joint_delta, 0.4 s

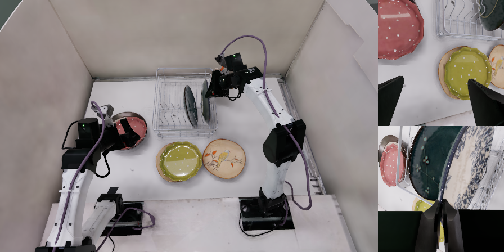R joints 18 110 109 -49 -23 21, 429 -85 244, 45 55 -71, 22 -83 -51, 4. L joints -2 47 53 -45 17 -15, 236 242 234, 73 -31 -61, -7 -92 39, 90. Camera -163 12 968, 52 -1 -86, -3 -100 -1

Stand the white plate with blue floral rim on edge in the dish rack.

R497521495500509513496
